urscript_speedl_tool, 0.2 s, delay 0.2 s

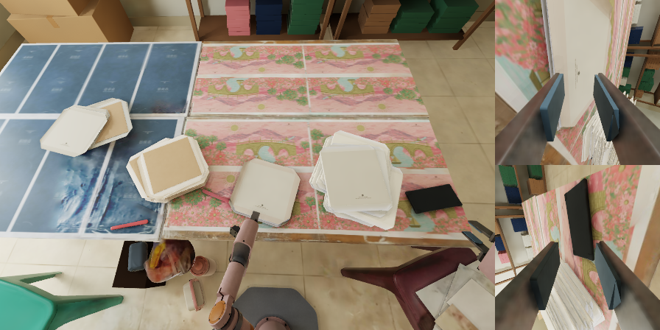R 617 652 107, 5 61 79, -3 79 -61, 32. L 2 702 153, 27 54 80, 17 -84 51, 26. Camera 757, -3 90 44, 100 3 0

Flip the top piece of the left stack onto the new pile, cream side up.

speedl(in_tool([0.000, 0.000, 0.000, 0.00, 0.00, 0.00]), a=5) # right
rq_move(149) # right
speedl(in_tool([-0.001, 0.006, -0.032, -0.01, 0.00, -0.02]), a=5) # left
rq_move(171) # left
